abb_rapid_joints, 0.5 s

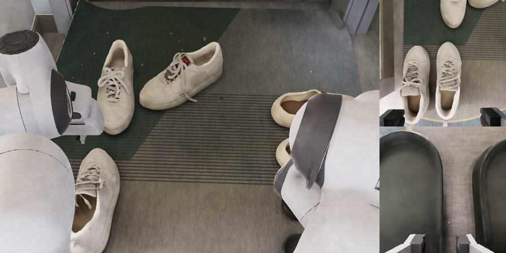R joints -21 10 -1 -168 38 179 -102, 261 -374 55, 1 1 -100, 100 -7 1, 30. L joints 29 -34 -23 -153 -15 121 62, 364 239 314, 0 0 -100, 0 -100 0, 76. Camera -170 -31 1133, 57 0 -82, 0 -100 0
T_ROB_R: MoveAbsJ [-20.9,10.1,-1.4,-168.0,38.3,178.5,-101.6], vmax, fine, tool0;
T_ROB_R: g_MoveTo 29.9;
T_ROB_L: MoveAbsJ [28.5,-33.6,-23.0,-153.4,-14.8,121.4,61.5], vmax, fine, tool0;
T_ROB_L: g_MoveTo 75.6;

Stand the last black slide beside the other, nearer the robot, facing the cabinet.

T_ROB_R: MoveAbsJ [-5.6,5.5,-21.2,-169.0,19.6,171.6,-87.3], vmax, fine, tool0;
T_ROB_R: g_MoveTo 30.1;
T_ROB_L: g_MoveTo 77.7;
